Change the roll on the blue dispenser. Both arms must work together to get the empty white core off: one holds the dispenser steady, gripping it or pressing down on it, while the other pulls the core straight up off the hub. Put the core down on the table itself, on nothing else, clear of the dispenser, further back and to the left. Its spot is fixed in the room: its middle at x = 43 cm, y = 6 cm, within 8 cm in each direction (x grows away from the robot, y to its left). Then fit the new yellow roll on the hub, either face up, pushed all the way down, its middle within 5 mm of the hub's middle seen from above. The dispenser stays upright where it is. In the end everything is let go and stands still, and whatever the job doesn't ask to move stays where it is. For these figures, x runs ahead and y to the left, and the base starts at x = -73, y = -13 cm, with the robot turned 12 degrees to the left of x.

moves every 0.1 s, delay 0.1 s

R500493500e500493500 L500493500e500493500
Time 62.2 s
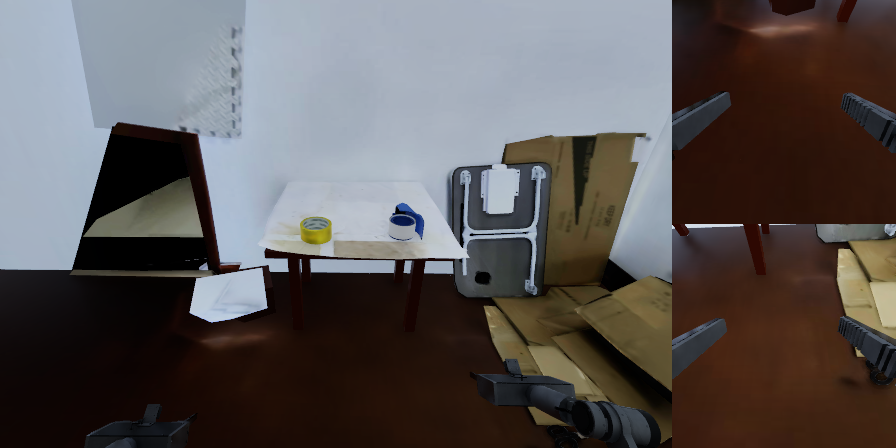C527 R596676382499567574600502500092e601634254 L401690362500568573600500501092e397637234 E500528

R500486499e500486499 L496486500e499486499
R500482499e500482499 L496481499e499482499
R500482499e500482499 L498481499e499482499
R500482499e500482500 L498482500e499482500
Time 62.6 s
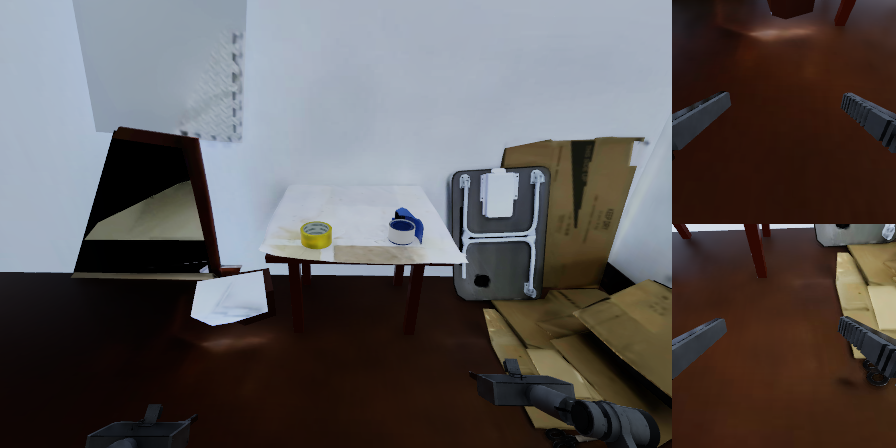C527 R596676382499567574600502500092e601635255 L401691362500568573600499501092e397637234 E500528

R500481500e500482500 L497482500e499482500
R500482500e500482500 L497481500e499482499
R500482500e500482500 L498481500e499482499
R500482500e500482500 L498482499e499482499
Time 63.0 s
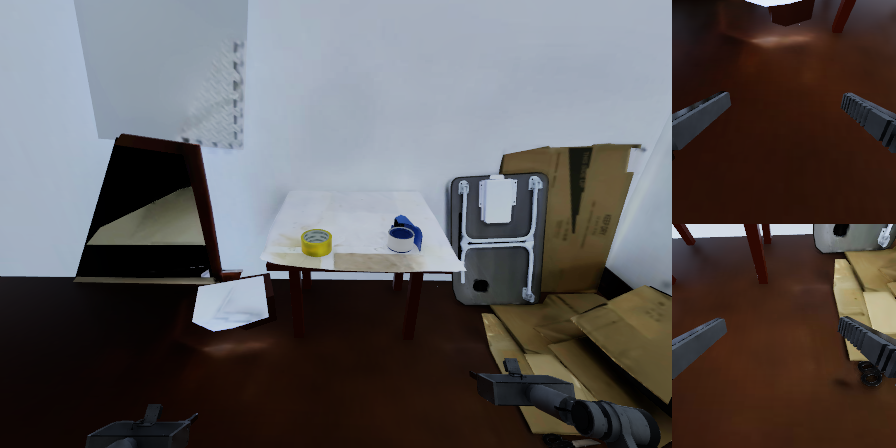C527 R596676383499567574600502500092e601635255 L401691362500568573600499501092e397637234 E500528

R500482500e500482500 L497482499e499482499
R500482500e500482500 L497482500e499482499
R500482500e500482500 L498482500e499482500
R500482500e500482500 L498481500e499481499
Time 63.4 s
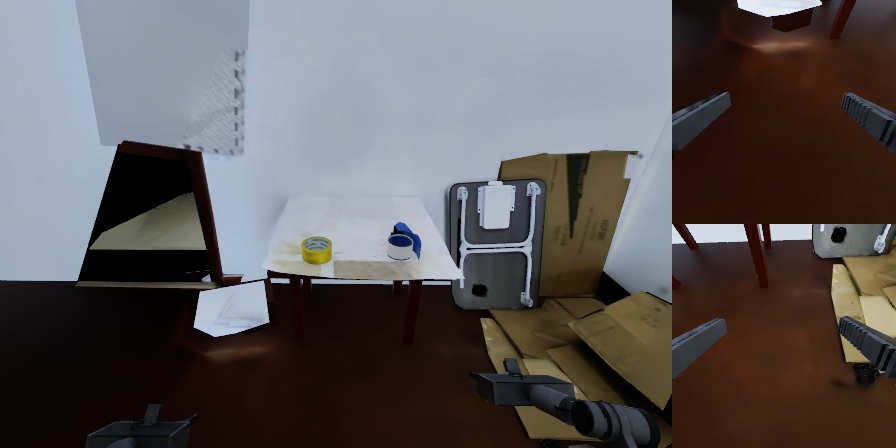C527 R596676383499567574600502500092e601635255 L401691362500568573600499501092e397637234 E500528

R501482500e500482500 L497481500e499481499
R500481500e500482500 L497481499e499482499
R500482499e500482500 L498481499e499482499
R500482499e500482499 L498482500e500482499
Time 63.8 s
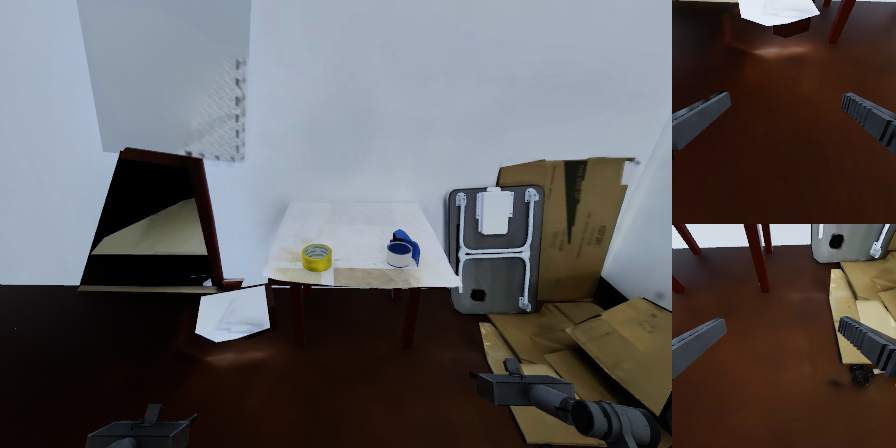C527 R596676383499567574600502500092e601635255 L401691362500568573600499501092e397637234 E500528

R500482500e500482500 L497482500e500482500
R500482500e500482500 L497482500e499482499
R500482500e500482500 L498481500e499482499
R500482500e500482500 L498481500e499482499
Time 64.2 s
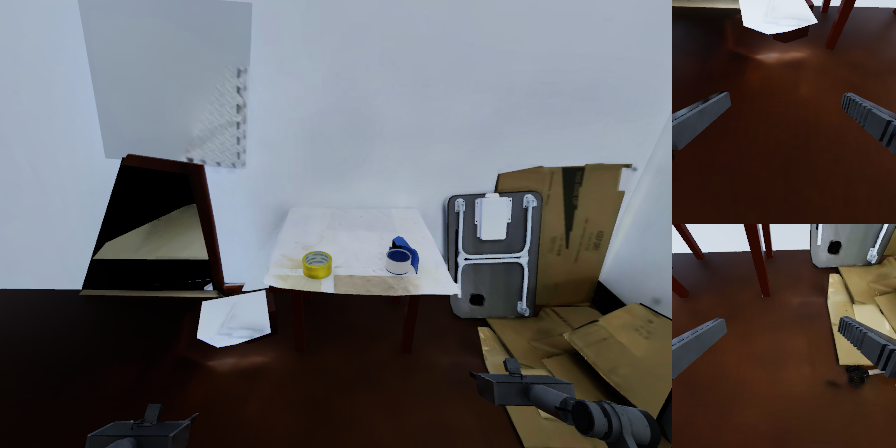C527 R596676383499567574600502500092e601635255 L401691362500568573600499501092e397637234 E500528

R500482500e500482500 L498482499e499481499
R500482500e500482500 L497482499e499481499
R500482500e500482500 L497481500e499482499
R500482500e500482500 L498481500e499482500
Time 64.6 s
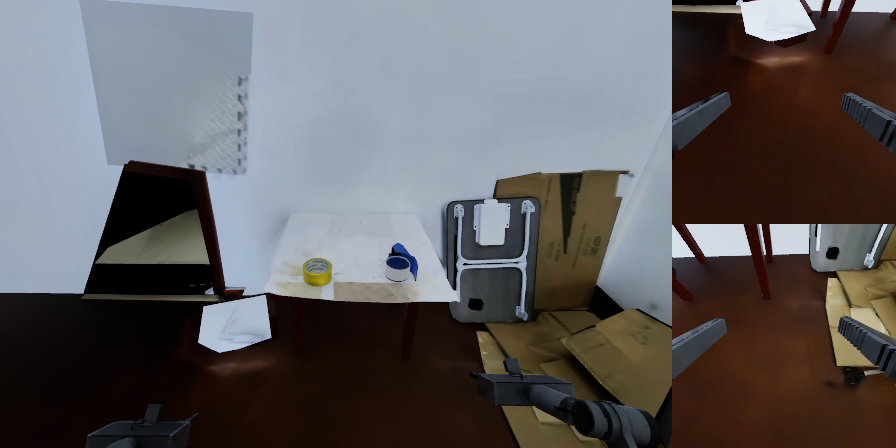C527 R596676383499567574600502500092e601635255 L401691362500568573600499501092e397637234 E500528

R500482500e500482500 L498481500e499482499
R500481500e500482500 L497481500e499481499
R500482500e500482500 L497482500e499482499
R500482500e500482500 L498482500e499482499
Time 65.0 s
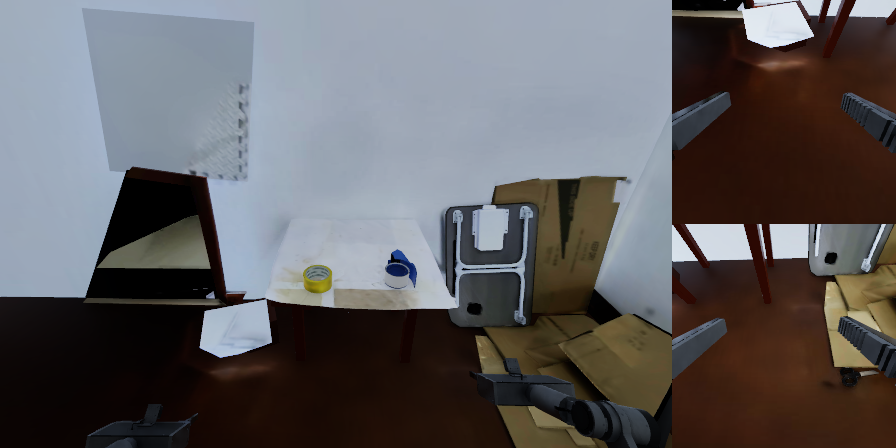C527 R596676383499567574600502500092e601635255 L401691362500568573600499501092e397637234 E500528

R500482500e500482500 L498482499e499482499
R500483500e500483500 L497482499e499483499
R500490500e500490500 L497489500e499490499
R500497500e500496500 L498496500e500496499
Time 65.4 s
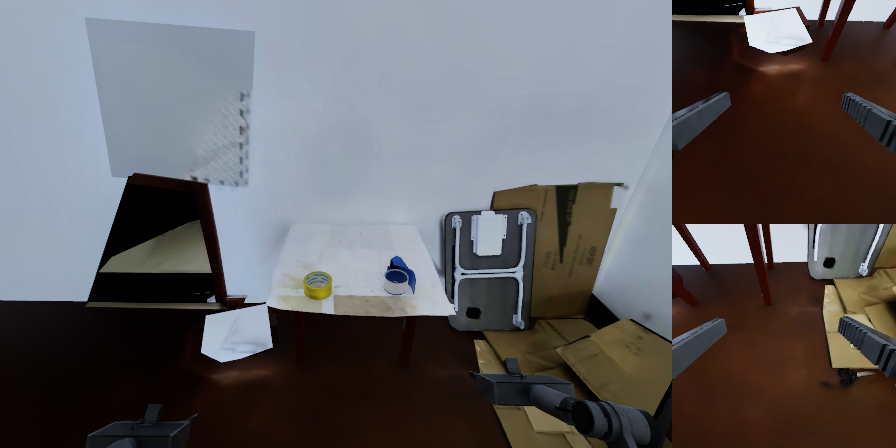C527 R596676383499567574600502500092e601635255 L401691362500568573600499501092e397637234 E500528

Re500499500 L498499499e500499499
Re500499500 L498499499e499499499
Re500499500 L497500500e499499499
L497500500
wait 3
R493496499500497500500 L506496499499502500500
R486494497500495500500 L513492497499504501500
R474490494500491500500 L523486495498507501500
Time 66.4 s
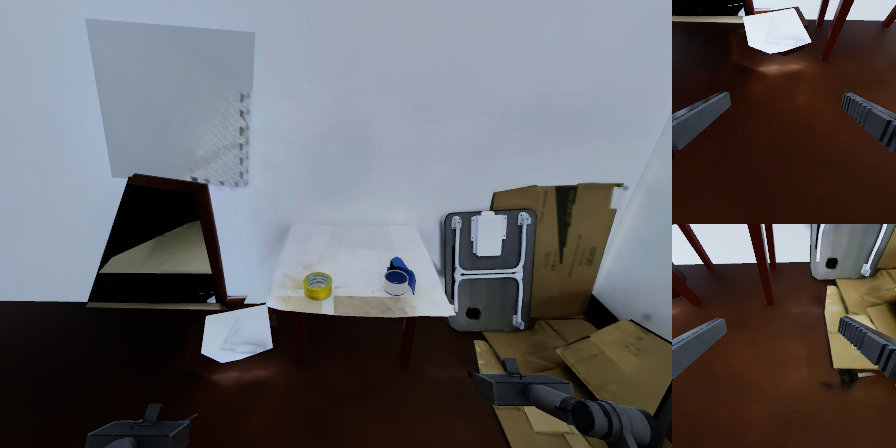C527 R594675382497567574600502503092e602635254 L403689362501569573600500499092e396637234 E500528

R465487492500487499500 L531482494497510501500
R456484491500483499500 L538478492496512502500
R451481490500481500500 L543474491496514502500
R449480489500481500500 L546472491496515502500
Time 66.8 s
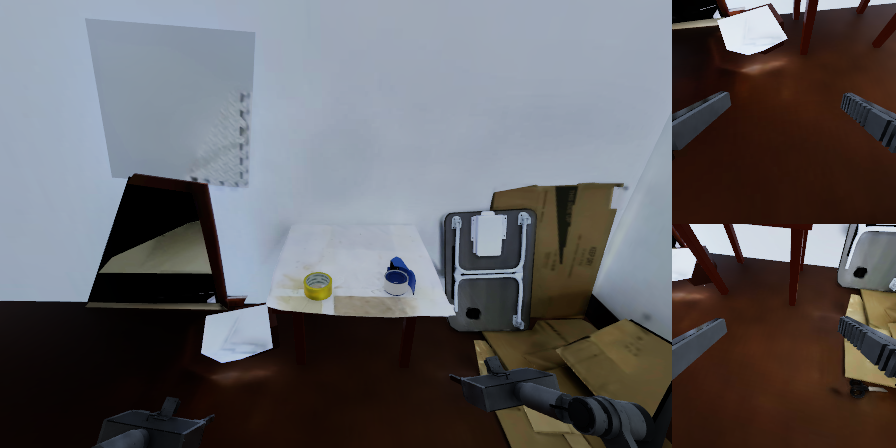C527 R578670378482567572597501524092e603635255 L417681358510572568599502483092e394637238 E500528

R449480488499481500500 L546473491495514502500
R449480489499481499500 L546472492495514502500
R449480489500481499500 L545472492496515502500
R449480489500481500500 L546472492496515502500
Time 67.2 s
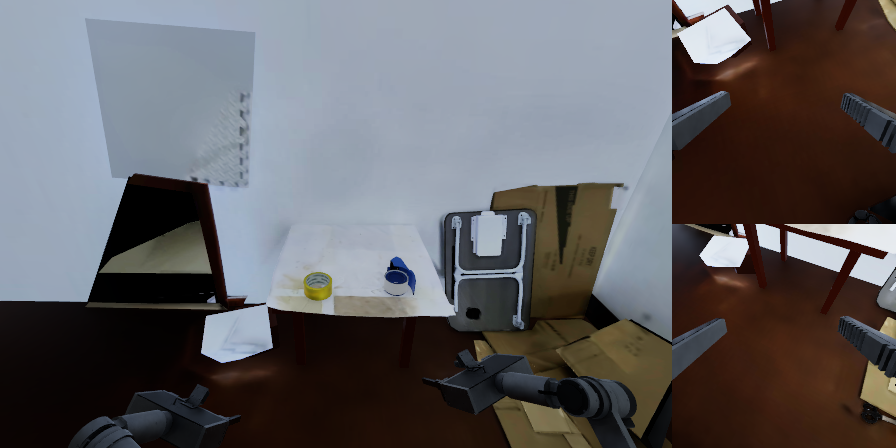C527 R557662373464568563587500550092e603633261 L436670354522578559592503462092e394636248 E500528

R448480489500481500500 L546472492496514502500
R448480489500481500500 L546471492496514502500
R449480488500481500500 L547471492495515502500
R449479488500481500500 L546471492495515502500
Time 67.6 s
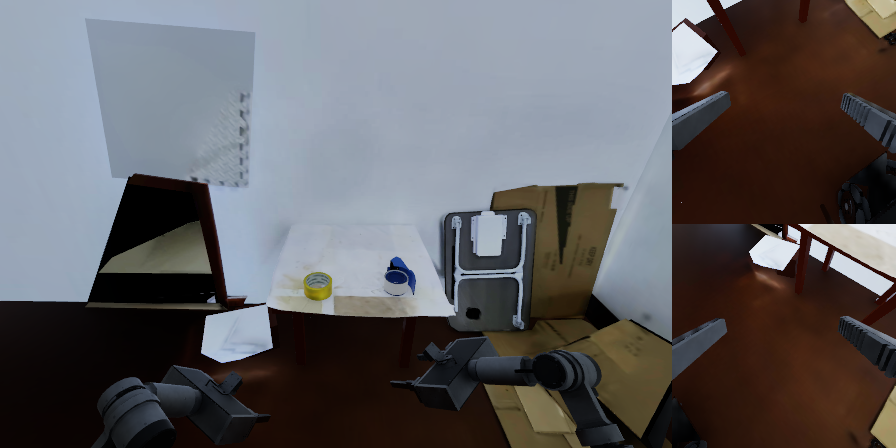C527 R535654368447569550569500572092e599630270 L456659350531582548582503443092e400632263 E500528

R449479489500481499500 L546471492496514502500
R454482490500483499500 L541474492497512502500
R459484491500485500500 L536477494497511501500
R471488493500489500500 L526483496498508501500
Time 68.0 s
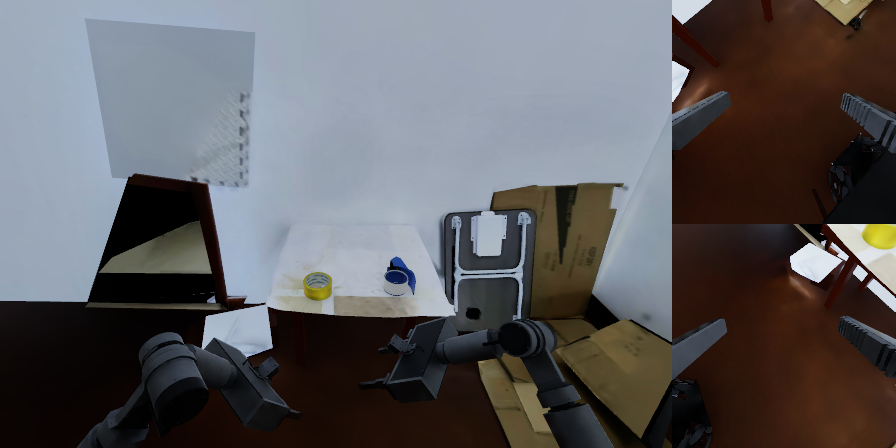C527 R515647363437569535548499588092e592625280 L474648347537586536569501428092e410626277 E500528

R480491496500493500500 L518488497499506500500
R490496498500497500500 L509495498499503500500
R497498499 L502498500
hold
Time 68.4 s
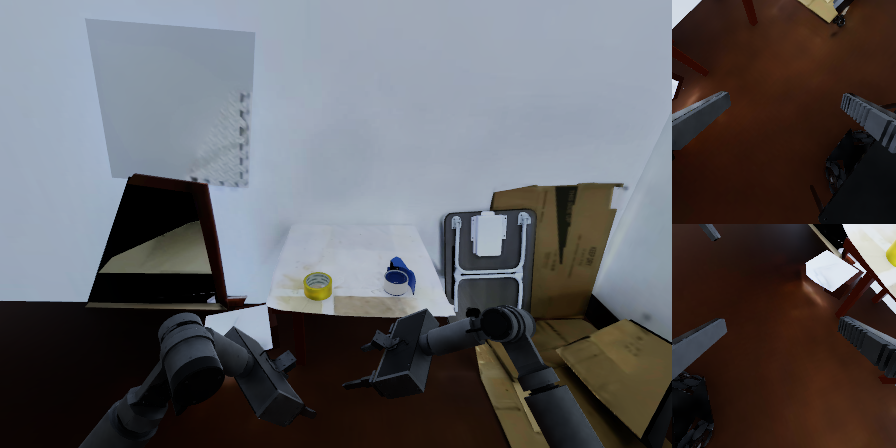C527 R508644362434569529540499592092e589622284 L480644346539587532563500423092e414622282 E501529

hold
hold
E541619
E541619
E517577
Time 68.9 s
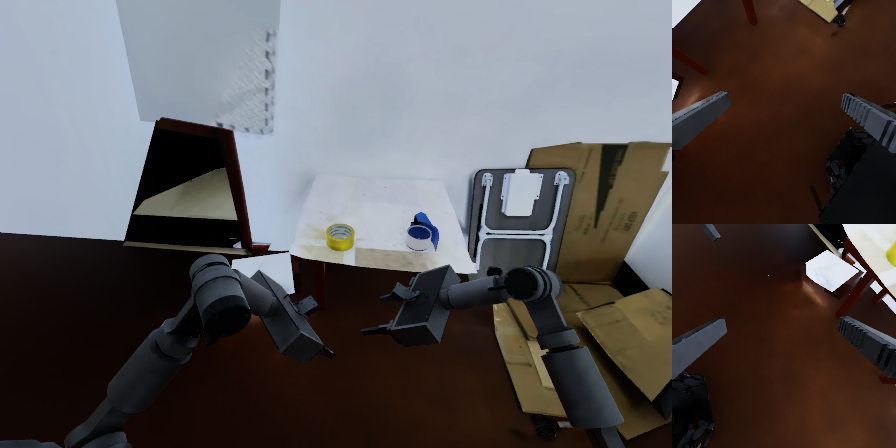C541 R522640359438569537550499586092e593619273 L493641346542587527554500416092e420619291 E505538

E501521
hold
hold
B504497500
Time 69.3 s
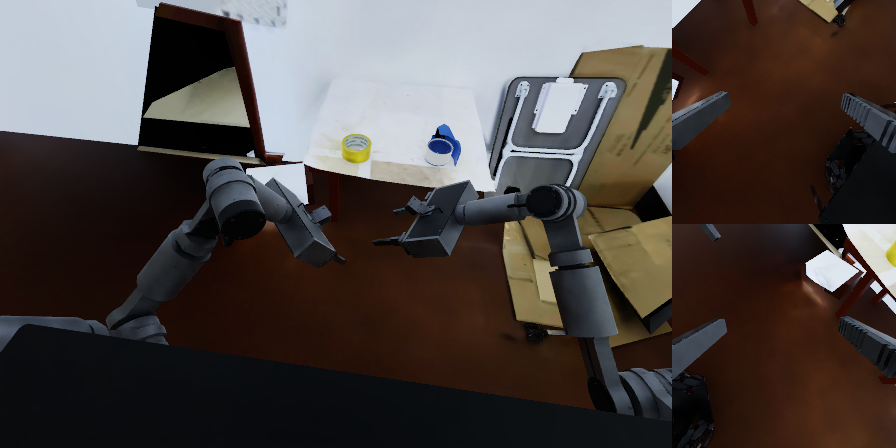C551 R526637358439569538553499585092e595616270 L496638346543587526552500414092e422616294 E508552

B509495501
B513493500
B516491500
B516491500
B516490500
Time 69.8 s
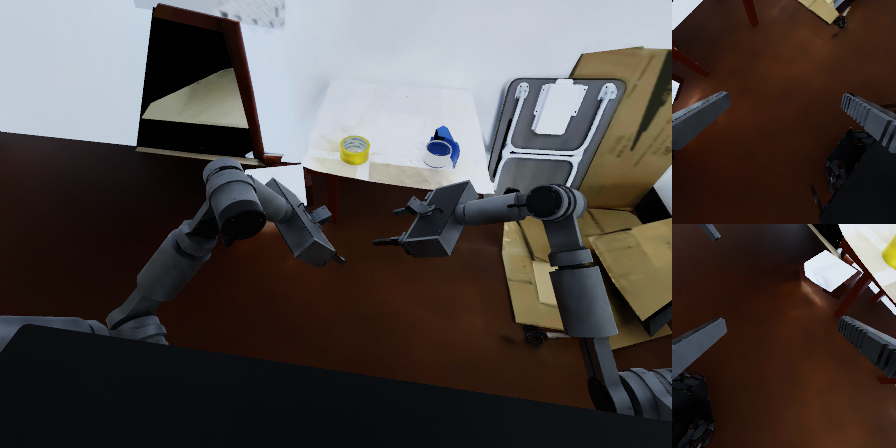C551 R526637358439569539553499585092e595616270 L496638346543587526552500414092e422616293 E508552

B516490500
B517490500
B517490500
B517491500
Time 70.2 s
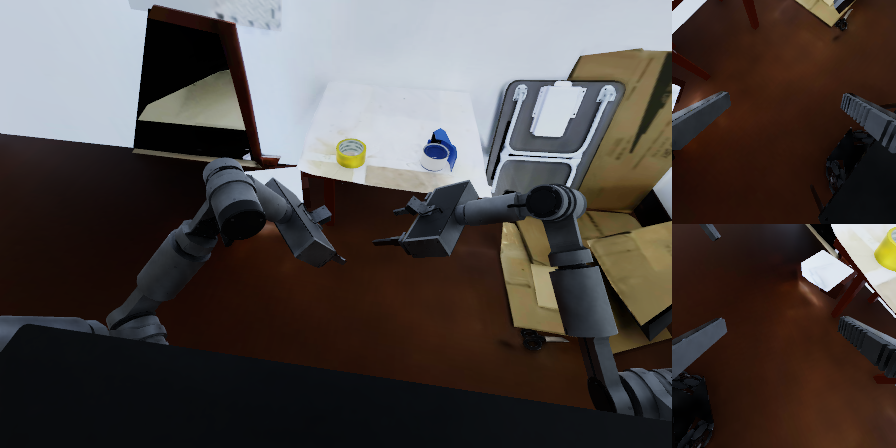C551 R526637358439569538553499585092e595616270 L496638346543587526552500414092e422616293 E508552

B517491500
B516491500
B516491500
B516490500
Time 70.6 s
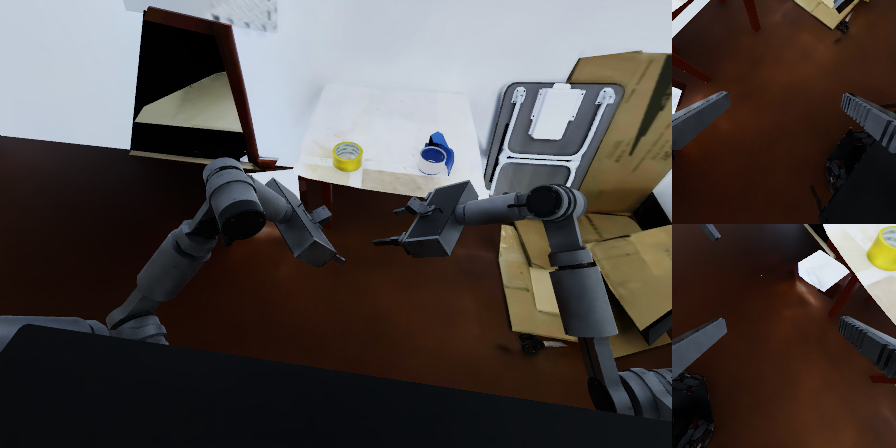C551 R526637358439569538553499585092e595616270 L496638346543587526552500414092e422616293 E508552

B517490500
B517490500
B517490500
B517491500
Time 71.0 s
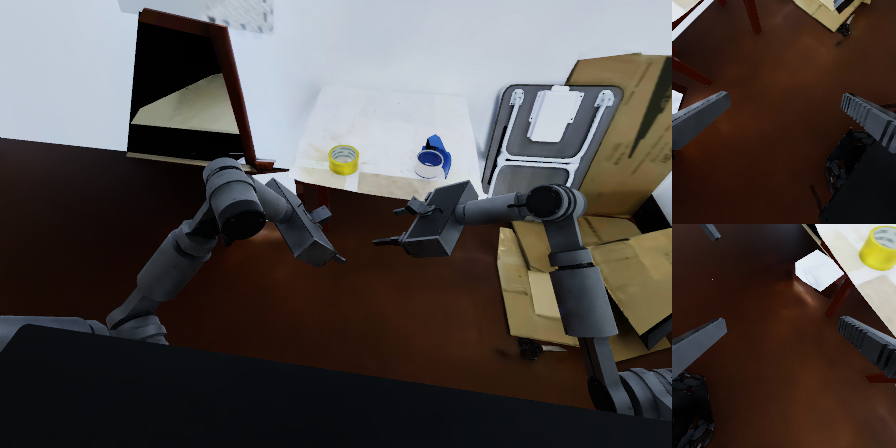C551 R526637358439569538553499585092e595616270 L496638346543587526552500414092e422616293 E508552

B516491500
B516491500
B516490500
B517490500
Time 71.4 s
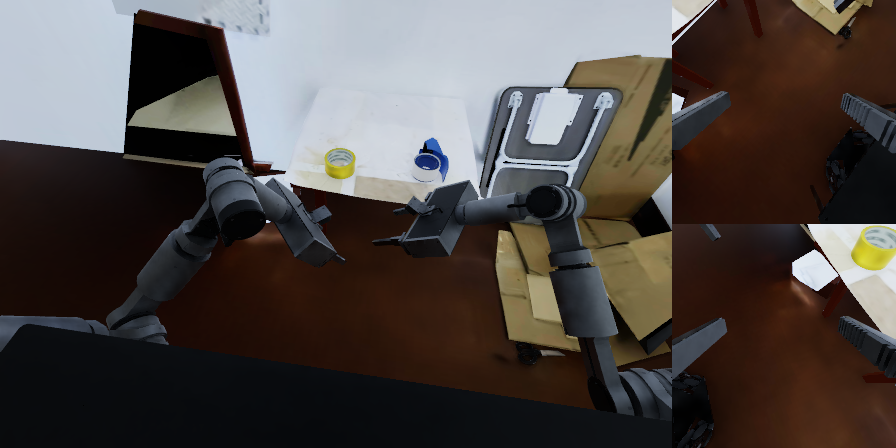C551 R526637358439569538553499585092e595616270 L496638346543587526552500414092e422616293 E508552

B517490500
B517491500
B517491500
B516491500
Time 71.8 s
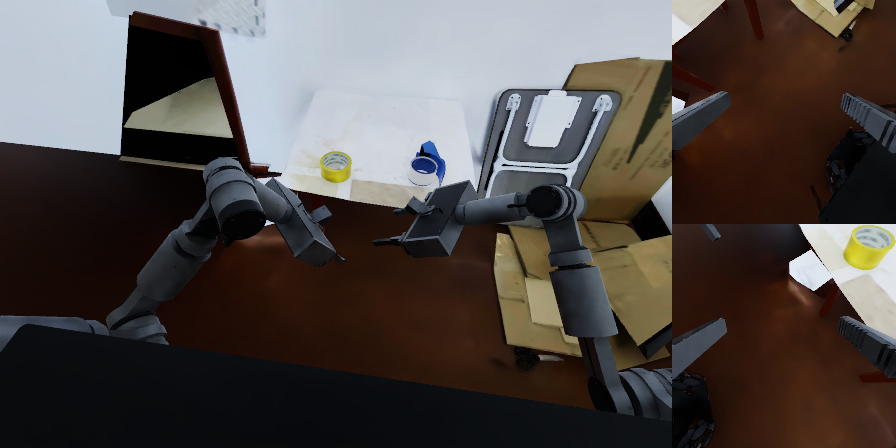C551 R526637358439569539553499585092e595616270 L496638346543587526552500414092e422616293 E508552

B516490500
B516490500
B517490500
B517491500
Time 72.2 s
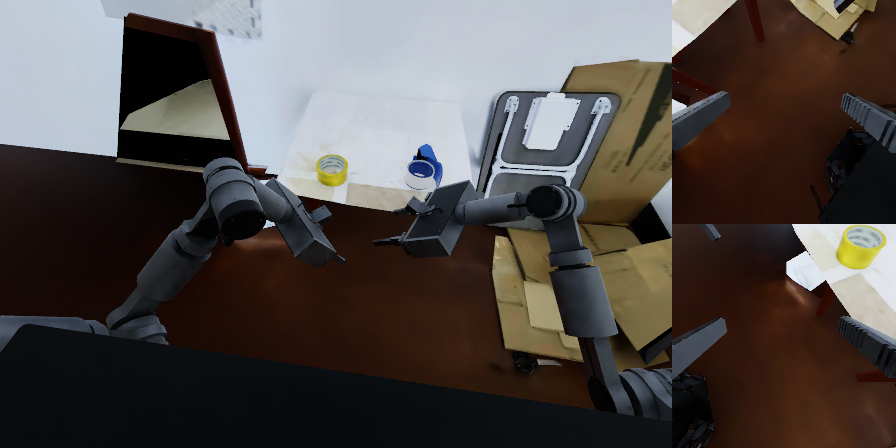C551 R526637358439569539553499585092e595616270 L496638346543587526552500414092e422616293 E508552

B517491500
B517491500
B516490500
B516490500
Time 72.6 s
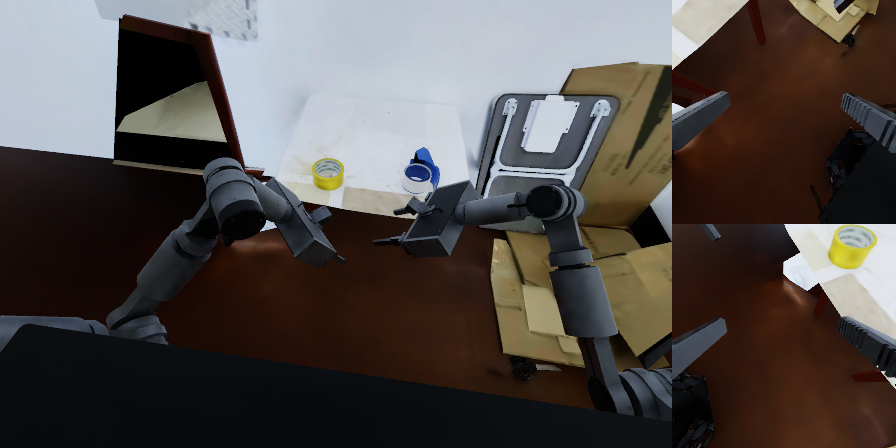C551 R526637358439569539553499585092e595616270 L496638346543587526552500414092e422616293 E508552

B516490500
B516491500
B517491500
B517491500
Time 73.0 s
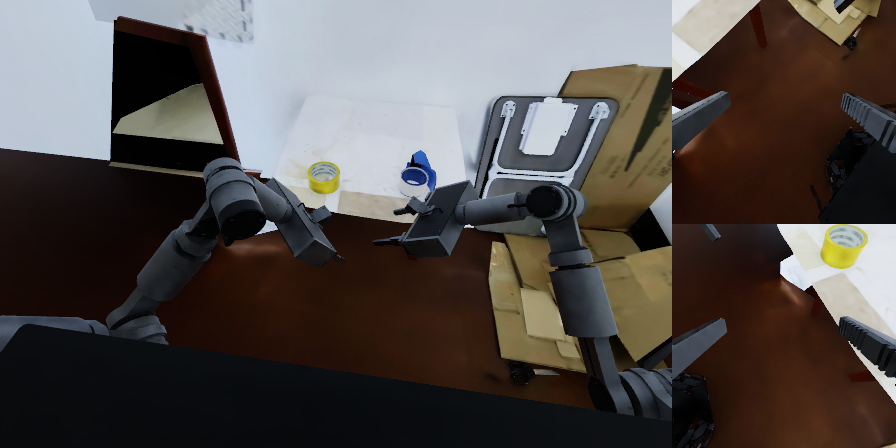C551 R526637358439569539553499585092e595616270 L496638346543587526552500414092e422616293 E508552

B517490500
B517490500
B516490500
B516491500
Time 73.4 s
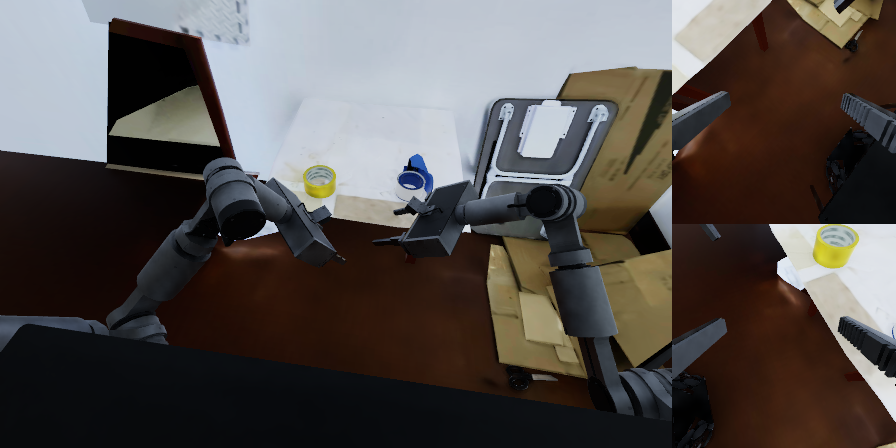C551 R526637358439569539553499585092e595616270 L496638346543587526552500414092e422616293 E508552

B516491500
B517491500
B517490500
B517490500
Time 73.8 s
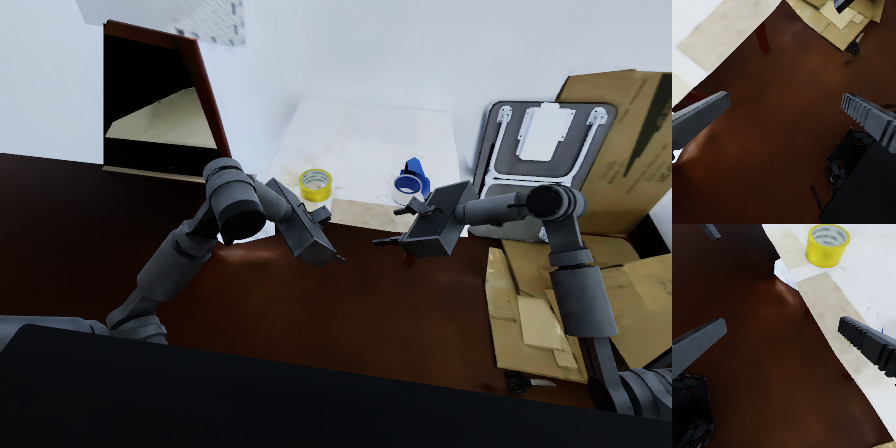C551 R526637358439569538553499585092e595616270 L496638346543587526552500414092e422616293 E508552

B517490500
B516490500
B516491500
B516491500
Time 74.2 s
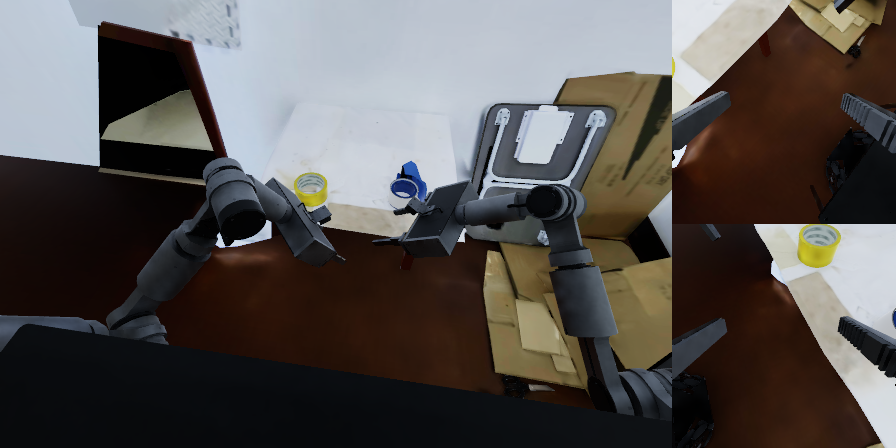C551 R526637358439569538553499585092e595616270 L496638346543587526552500414092e422616293 E508552

B517491500
B517491500
B517490500
B517490500
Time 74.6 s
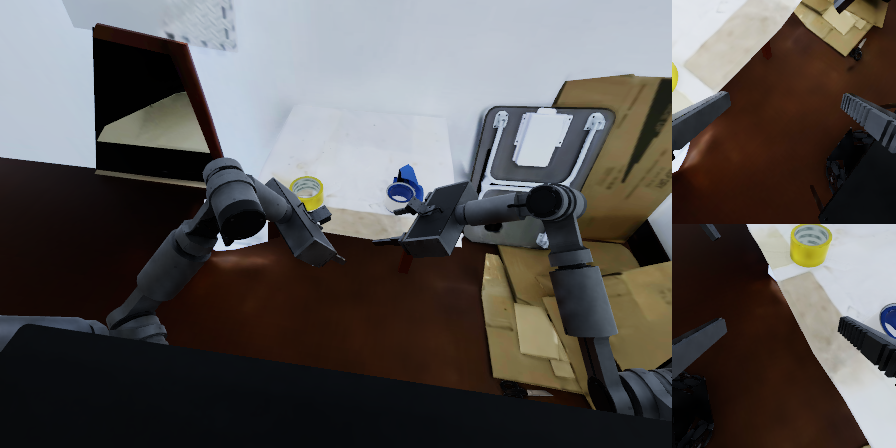C551 R526637358439569539553499585092e595616270 L496638346543587526552500414092e422616293 E508552

B516490500
B516490500
B516491500
B517491500
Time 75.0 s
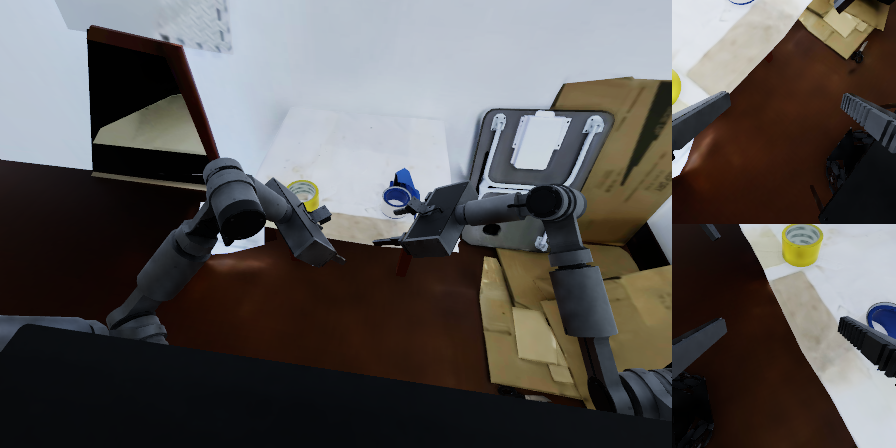C551 R526637358439569539553499585092e595616270 L496638346543587526551500414092e422616293 E508552

B517491500
B517490500
B517490500
B516490500
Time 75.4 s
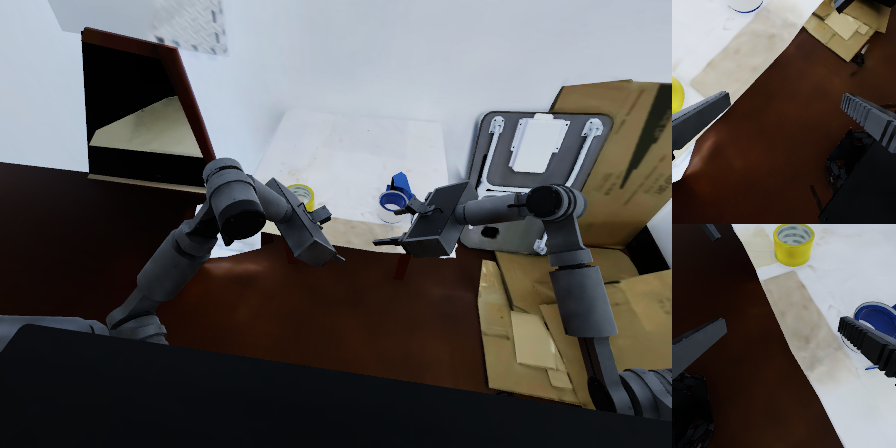C551 R526637358439569539553499585092e595616270 L496638346543587526551500414092e422616293 E508552

B516491500
B516491500
B516491500
B517490500
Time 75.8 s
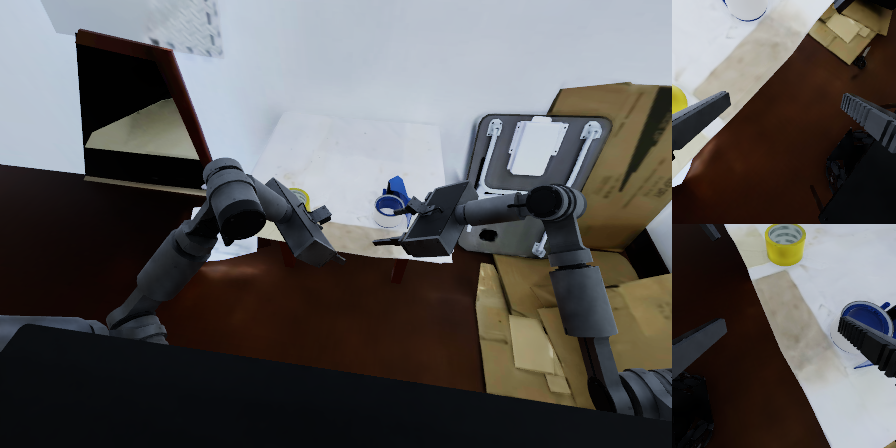C551 R526637358439569539553499585092e595616270 L496638346543587526551500414092e422616293 E508552

B517490500
B517490500
B517490500
B517491500
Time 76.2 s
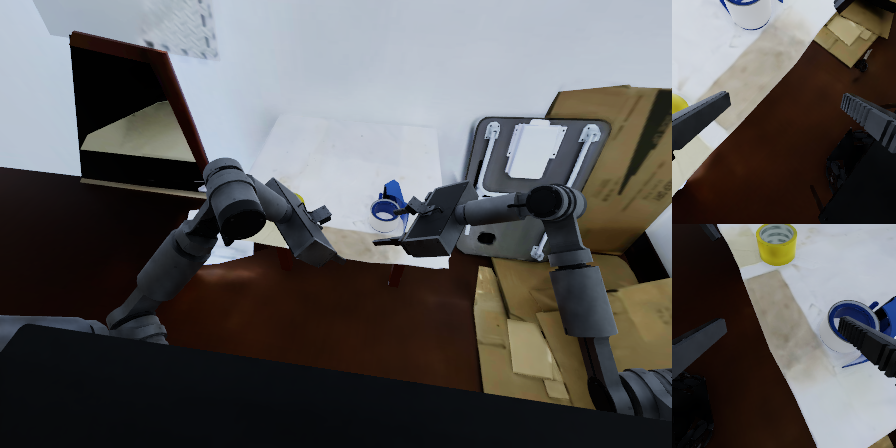C551 R526637358439569539553499585092e595616270 L496638346543587526551500414092e422616293 E508552

B516491500
B516491500
B516490500
B517490500
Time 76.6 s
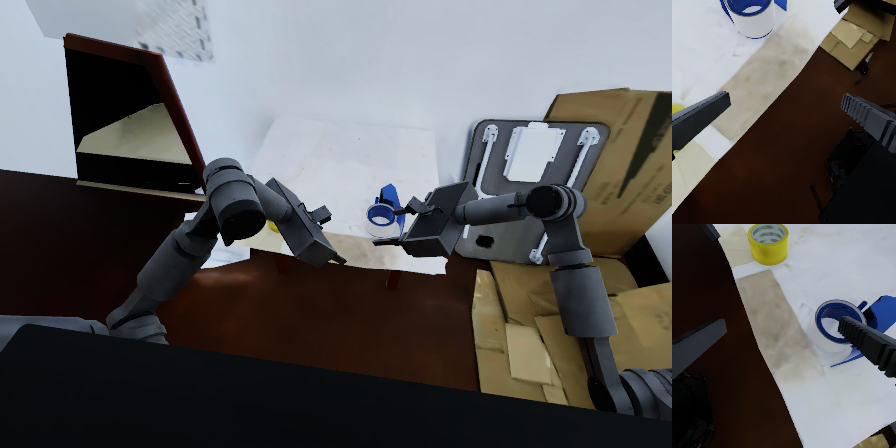C551 R526637358439569539553499585092e595616270 L496638346543587526551500414092e422616293 E508552

B517490500
B517491500
B517491500
B516491500
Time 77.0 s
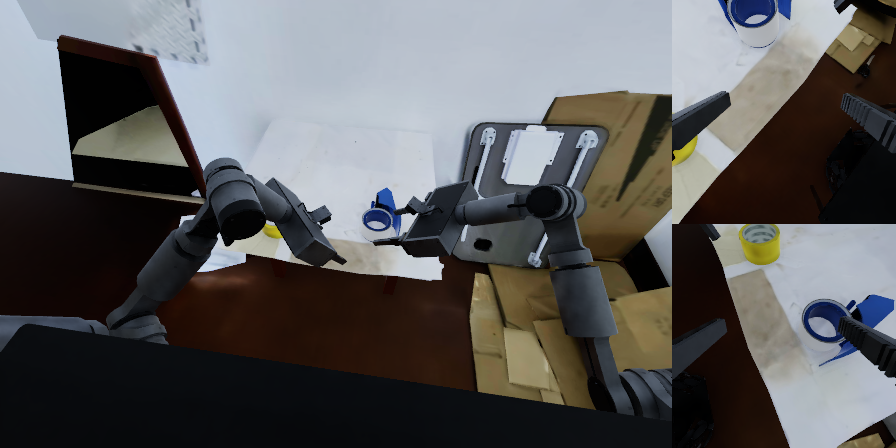C551 R526637358439569539553499585092e595616270 L496638346543587526551500414092e422616293 E508552

B516490500
B516490500
B517490500
B517491500
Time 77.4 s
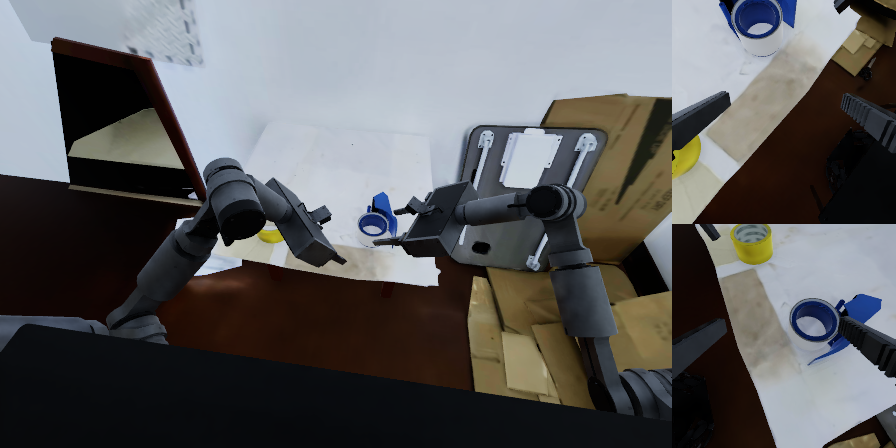C551 R526637358439569539553499585092e595616270 L496638346543587526551500414092e422616293 E508552

B517491500
B516491500
B516490500
B516490500
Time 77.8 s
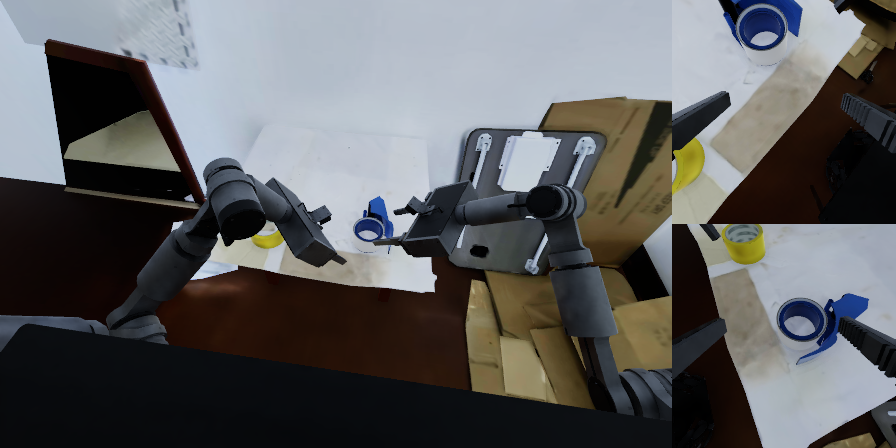C551 R526637358439569539553499585092e595616270 L496638346543587526551500414092e422616293 E508552

B517490500
B517491500
B517491500
B517491500
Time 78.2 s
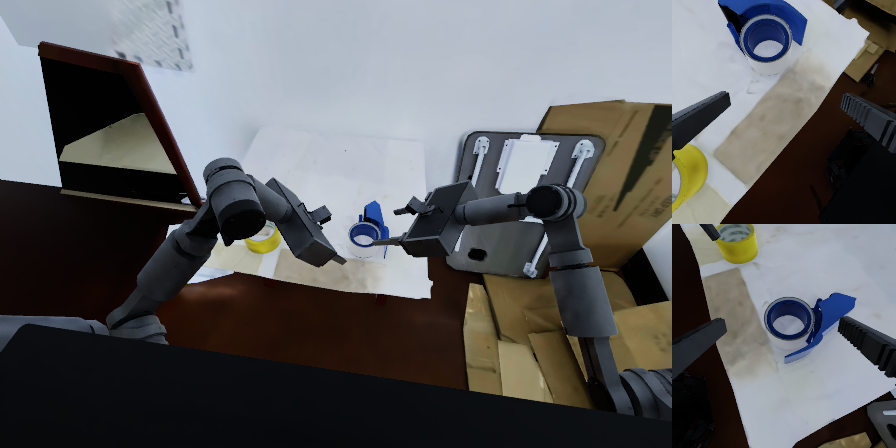C551 R526637358439569539553499585092e595616270 L496638346543587526551500414092e422616293 E508552

B516490500
B516490500
B516490500
B517491500
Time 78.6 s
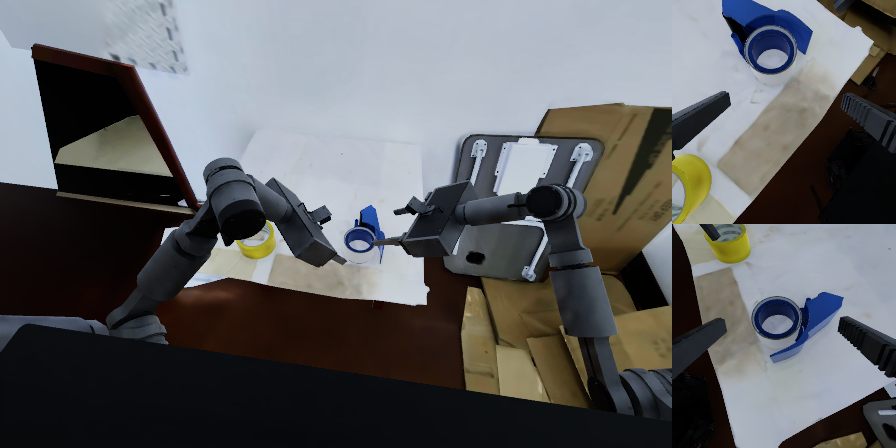C551 R526637358439569539553499585092e595616270 L496638346543587526551500414092e422616293 E508552

B517491500
B517491500
B516490500
B516490500
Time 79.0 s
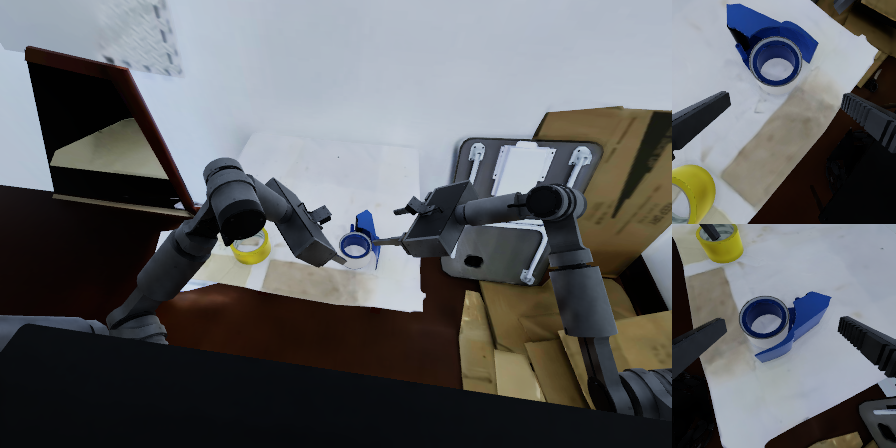C551 R526637358439569539553499585092e595616270 L496638346543587526551500414092e422616293 E508552

B516490500
B517491500
B517491500
B517491500
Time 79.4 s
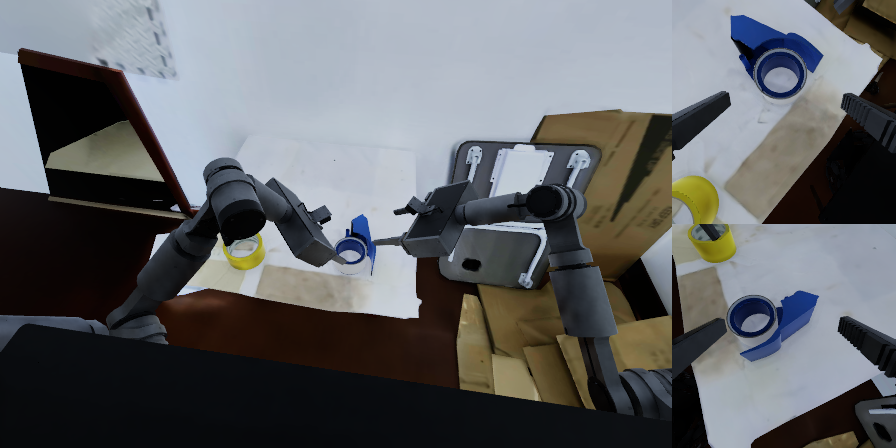C551 R526637358439569539553499585092e595616270 L496638346543587526551500414092e422616293 E508552

B517490500
B512493500
B508495500
hold
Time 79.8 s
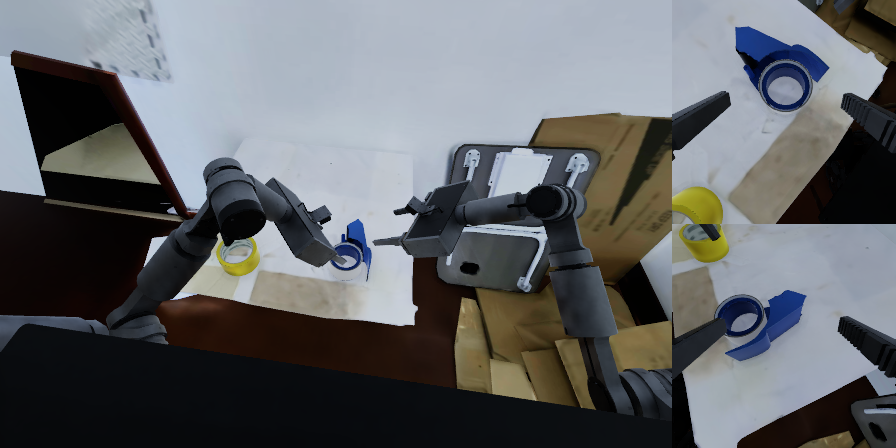C551 R526637358439569539553499585092e594616270 L496638346543587526551500414092e422616293 E508552

hold
hold
hold
R492502503500499500482 L504503502
R485504506499499500482 L509508504
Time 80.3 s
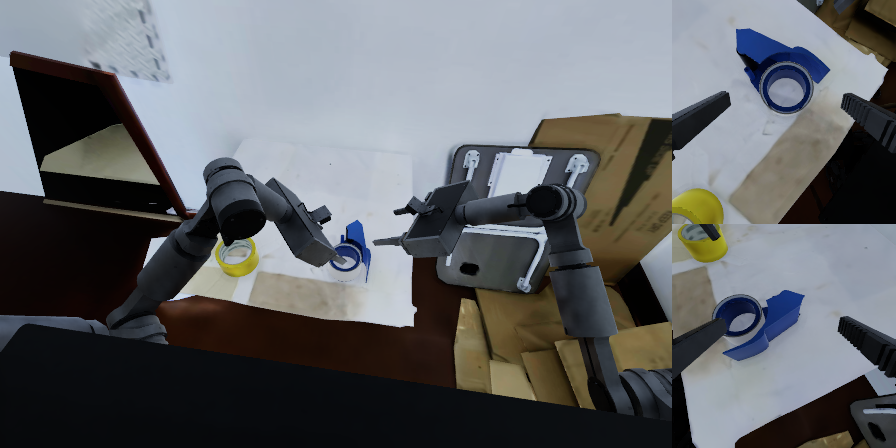C551 R525638358439569538553500585088e594616270 L496639346543587525552500414092e422616293 E508552

R473508510499499500460 L515514507500499500500
R464511513500499500460 L519519510
R465513511500499500460 L515520508500499500500
R470514510500499500460 L511520505
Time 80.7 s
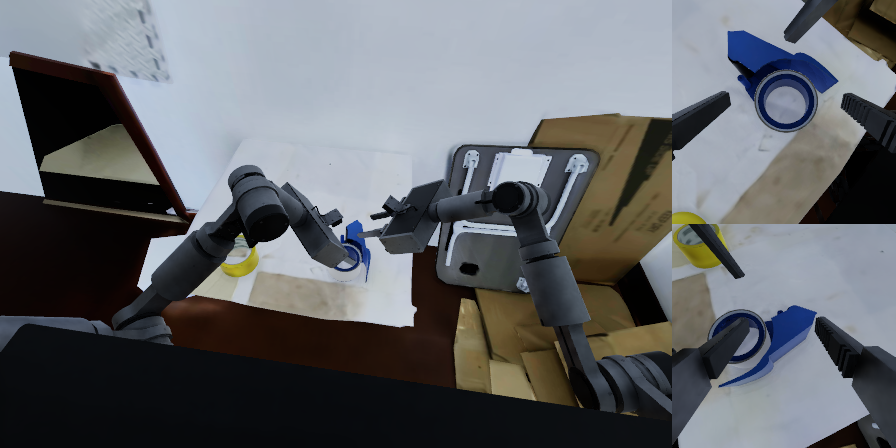C551 R514642362438570537551501586048e587613273 L502645350542587526553500415092e424616293 E508552

R483515506500499500460 L506517502
R493516502500500500471 L502515501
R498509501500500500484 L500508500
R500502500 L500502500
